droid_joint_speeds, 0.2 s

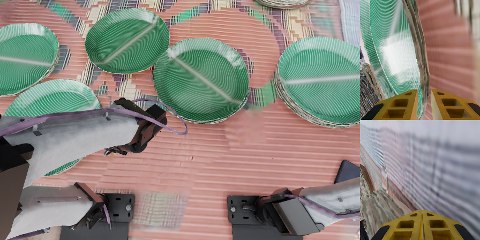R joints -64 133 89 -15 -46 40, 335 -639 24, 80 0 -59, -59 1 -80, 0. L joints -36 93 39 -60 -47 -32, 191 238 49, 21 76 -62, -17 -60 -79, 12. Camera 57 -7 557, 35 2 -94, 1 -100 -2

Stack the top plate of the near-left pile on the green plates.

[0.00, -0.01, -0.01, 0.00, 0.00, 0.01, 1.00, 0.00, 0.00, 0.00, 0.00, 0.00, 0.00, 0.87]
